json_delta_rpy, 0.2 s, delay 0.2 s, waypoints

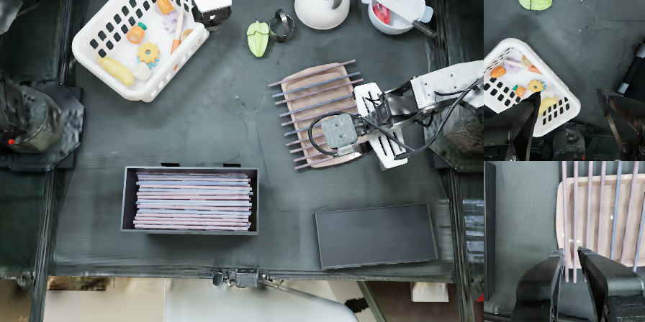R -57 -206 95, -6 22 -97, 96 30 0, 13. L 115 66 286, 1 -1 -100, -96 -27 -1, 61. Camera -250 -8 838, 21 3 -98, 1 -100 -3

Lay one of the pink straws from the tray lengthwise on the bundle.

{"right": {"position": {"x": -0.2, "y": 0.6, "z": 0.7}, "rotation": {"roll": 0.0, "pitch": -0.1, "yaw": -0.4}}, "left": {"position": {"x": -0.9, "y": -2.3, "z": -5.2}, "rotation": {"roll": 0.2, "pitch": 0.1, "yaw": 0.2}}}
